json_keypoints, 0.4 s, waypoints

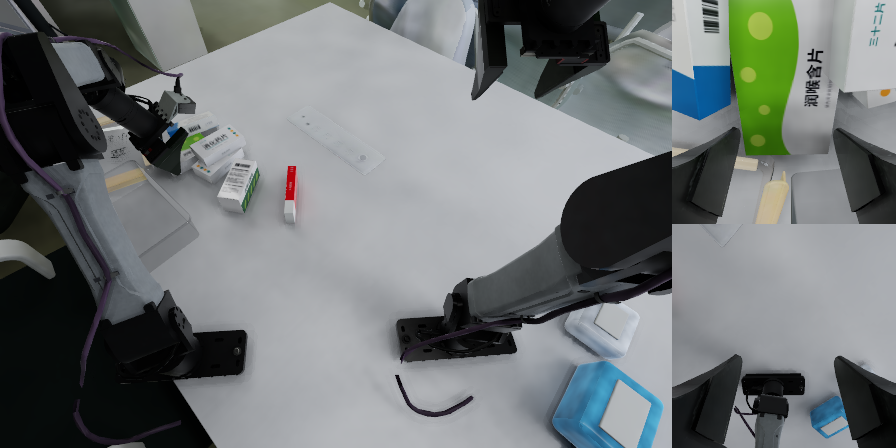R 271 -273 319, 46 -1 -89, -2 -100 0, 87. L 448 355 26, 22 -31 -93, -78 -62 3, 87. Camera -83 -2 552, 52 -6 -85, -7 -100 3
{"right": {"points": [215.8, -271.7, 425.6, 271.4, -219.3, 318.8, 269.8, -326.3, 319.0]}, "left": {"points": [422.4, 392.6, 137.3, 406.3, 322.0, 27.6, 490.2, 388.3, 24.9]}}

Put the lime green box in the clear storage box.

{"left": {"points": [424.1, 391.8, 137.4, 409.7, 321.9, 27.2, 493.1, 388.9, 25.6]}}
